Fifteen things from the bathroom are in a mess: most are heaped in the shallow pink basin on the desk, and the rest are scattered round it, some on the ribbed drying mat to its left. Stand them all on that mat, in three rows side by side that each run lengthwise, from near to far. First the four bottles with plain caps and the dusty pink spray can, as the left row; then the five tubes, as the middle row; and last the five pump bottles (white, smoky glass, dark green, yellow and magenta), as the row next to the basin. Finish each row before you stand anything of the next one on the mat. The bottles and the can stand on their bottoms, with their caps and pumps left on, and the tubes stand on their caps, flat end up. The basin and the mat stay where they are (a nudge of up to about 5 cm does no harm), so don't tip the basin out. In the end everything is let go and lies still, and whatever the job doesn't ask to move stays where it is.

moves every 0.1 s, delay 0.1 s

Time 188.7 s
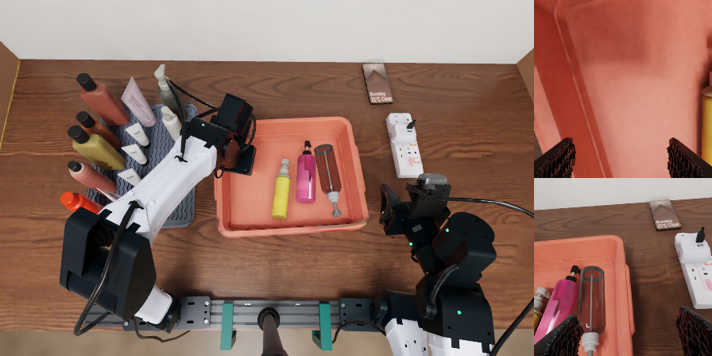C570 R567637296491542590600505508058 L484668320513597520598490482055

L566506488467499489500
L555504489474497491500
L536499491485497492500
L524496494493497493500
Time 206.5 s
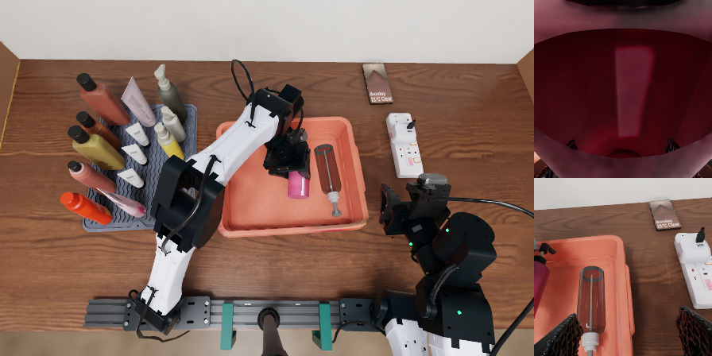C570 R567637296491542590600505508058 L518670313546586477587451490053

L423469506537492508490
L421469506537490510490
L420473508537487513490
L418477508536484514490
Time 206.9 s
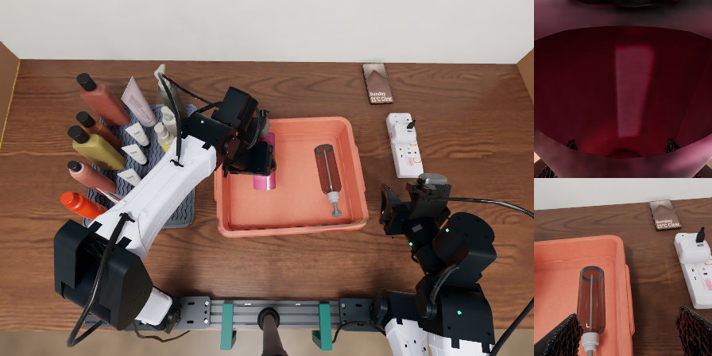C570 R567637296491542590600505508058 L495655314543588520590461480053

L414490508535480516490
L410500508535476518490
L410518507532473519490
L411530506529471520490
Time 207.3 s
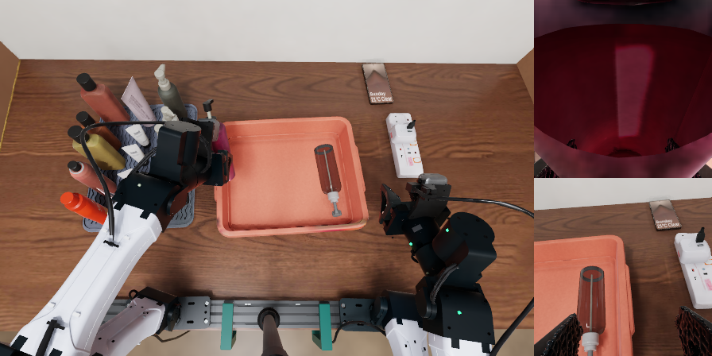C570 R567637296491542590600505508058 L469648315525571566597477488053

L422542504523472518490
L432549502517474517490
L446550501512478514490
L454550500508481512490
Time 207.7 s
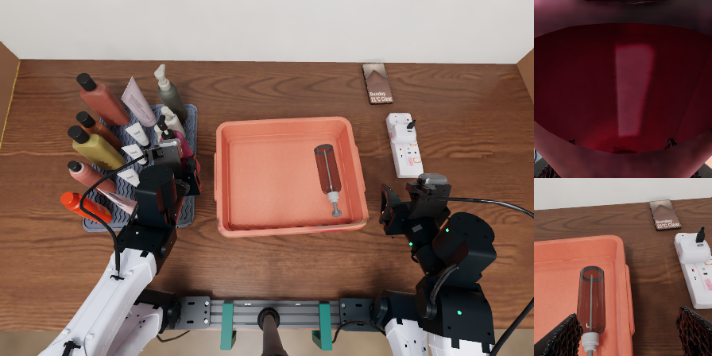C570 R567637296491542590600505508058 L447657317496545589599490510053

L462550498504484510490
L467548497501485509490
L476548496498489507490
L483548494495492505490
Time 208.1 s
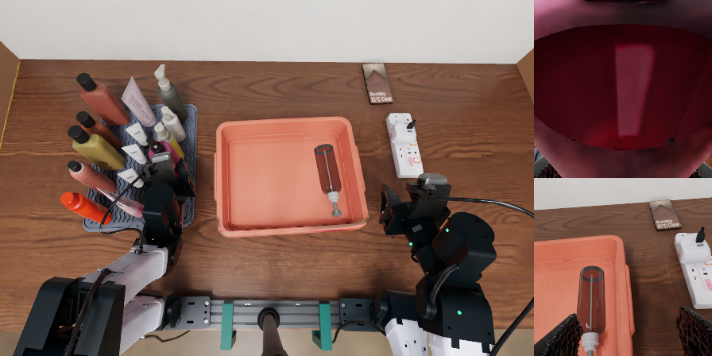C570 R567637296491542590600505508058 L438668319480531593597494523053

L488544493494495504490
L491537493494496504490
L492527494495497503490
L492522494495497503490
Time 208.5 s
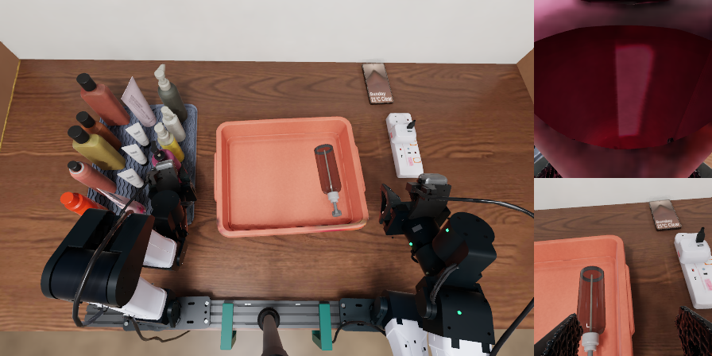C570 R567637296491542590600505508058 L436678319476531592596496526053

L493515494496497503490
L493512494496497503490
L493510495497497503490
L493509495497497503490
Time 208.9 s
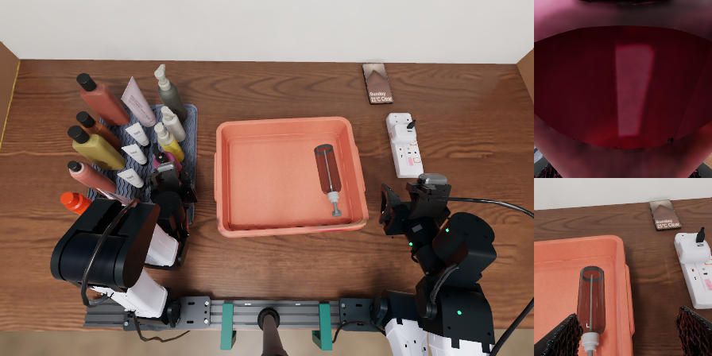C570 R567637296491542590600505508058 L436680318476532591596497527053

L494510495497498502490
L494509495497498502490
L494508495497498502490
L496504497
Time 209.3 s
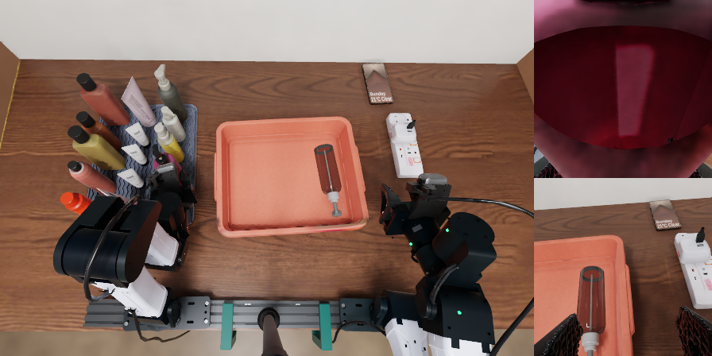C570 R567637296491542590600505508058 L435682318475534591596498528053

L497502499
hold
hold
hold
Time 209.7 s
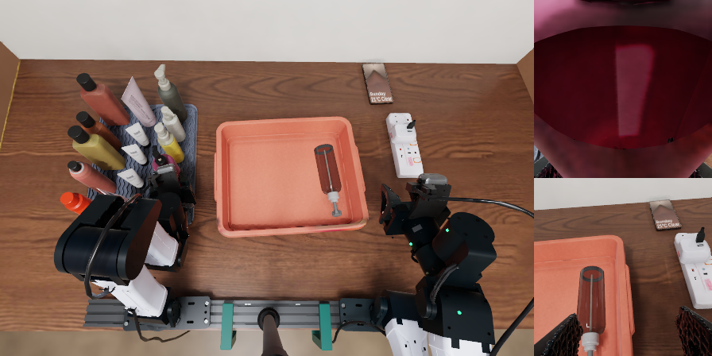C570 R567637296491542590600505508058 L434683317473534590596500529053

hold
L500500500500500500534
L500500500500500500534
L501501500500500500526
L501502499
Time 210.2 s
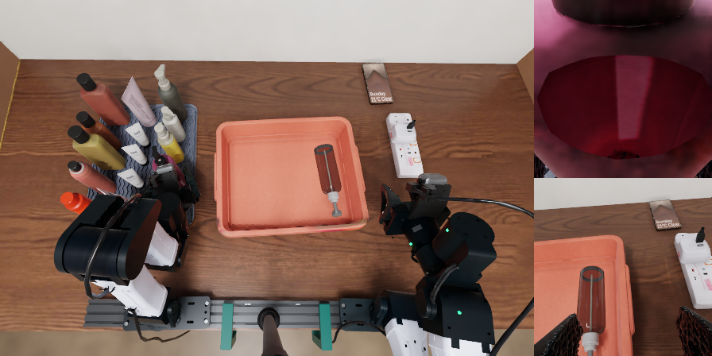C570 R567637296491542590600505508058 L434682317473533590596499529085

L501503499
L501503499
L501502499
R512501499500505500500 L504497488
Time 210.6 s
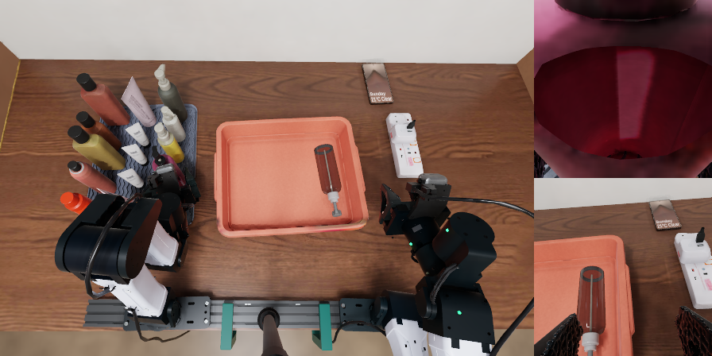C570 R567637296491542590600505508058 L434682317473534590596500529085

R523501497501509501500 L507493477
R541501494502516503500 L511485466
R550502492502520504500 L514477465499498499500
R532505495501512503500 L508481477500496498500
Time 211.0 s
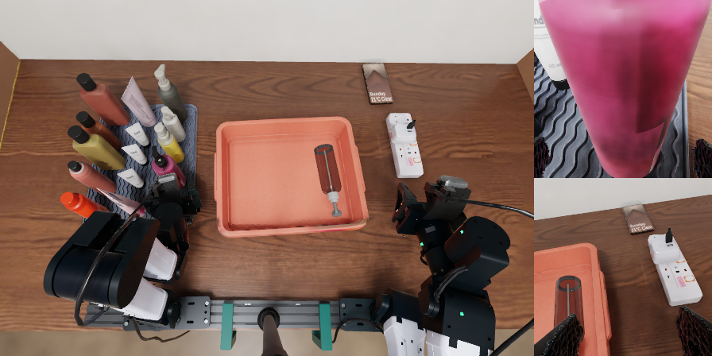C570 R578636294506540592599507491058 L436683308473539588596504527085

R510506499500503502500 L502477494508495496500
R498507501500498502500 L498491500505496497500
R497507501499497502500 L499499499501498498500
R497507501499498502500
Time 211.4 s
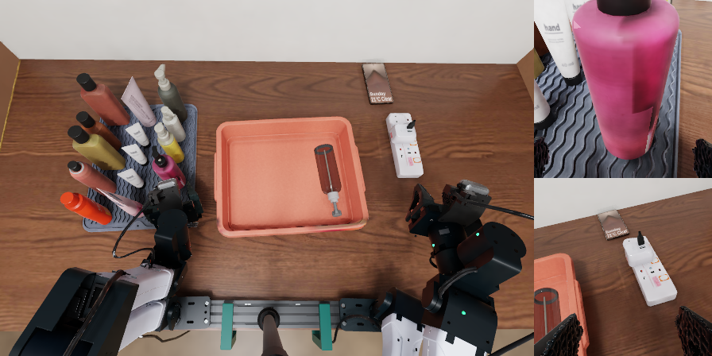C570 R584636293513538591598508483058 L438677305471537588595503530085

R498506501
R498505501
R499503501
R499502500
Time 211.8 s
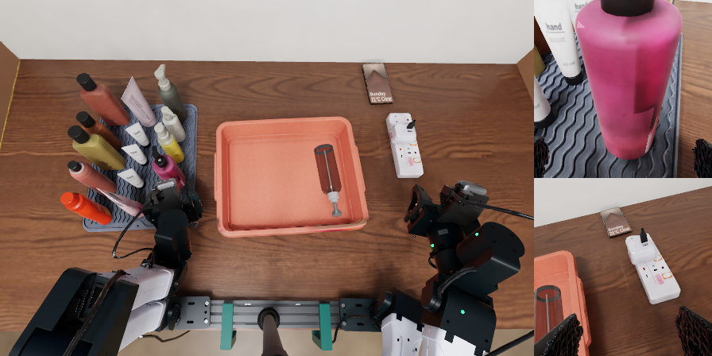C570 R584637294511539591598509484058 L437677305471537588595501531085

hold
hold
hold
hold
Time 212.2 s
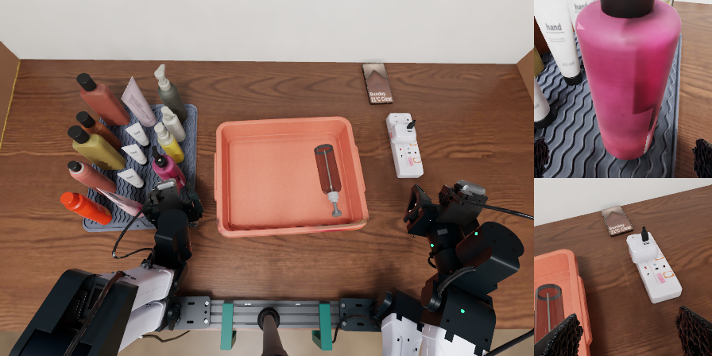C570 R583638294511539591598509484058 L438677305471537588595501531085

R509500499501503500500 L502496496500501499491
R518500498501506500500 L504492493499501499491
R532500496501511501500 L509481491501503497495
R538501496501513502500 L513475489501504495500
R536501496501512503500 L525466492502508492500
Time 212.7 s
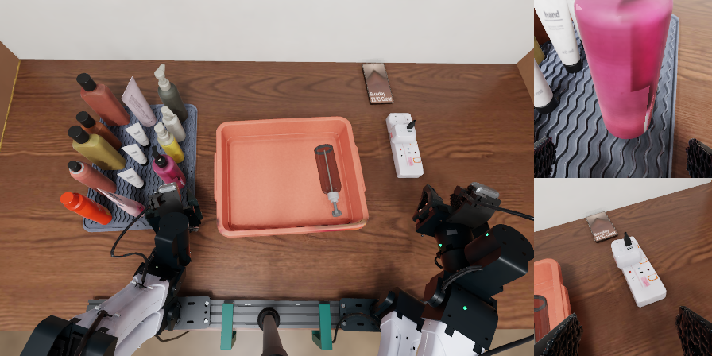C570 R591637293520538590596510475058 L439678300474543586596503528077

R529501496501509503500 L537457498503511490500
R516501498501504503500 L558455507501515487500
R506499500 L574459511497518485500
L582471513492516485500
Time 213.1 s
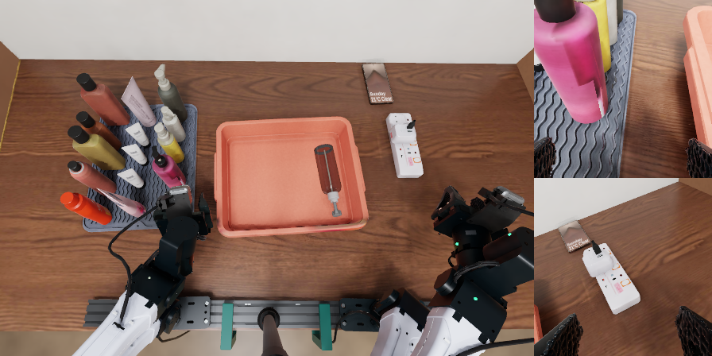C570 R600638292528538588593513465058 L453669297491548587599497512077

R500498500 L586481514489514485500
R501498500 L588489515488510485500
R501498500 L589494514486507485500
L590497514485504486500
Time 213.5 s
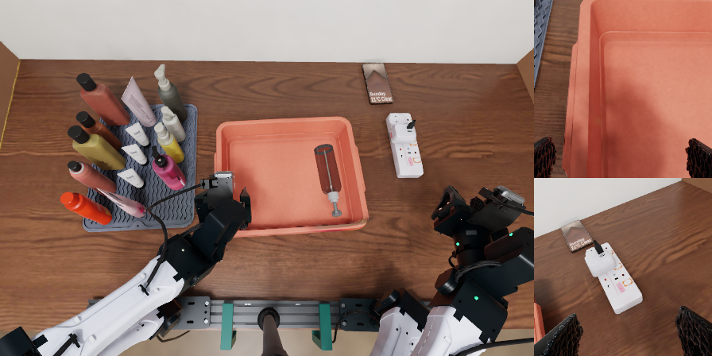C570 R600638292527538588593514466058 L480666301510560579599489496077

L590499515485501487500
L591501516485498488500
L590503517484495488500
L589503517484492489500
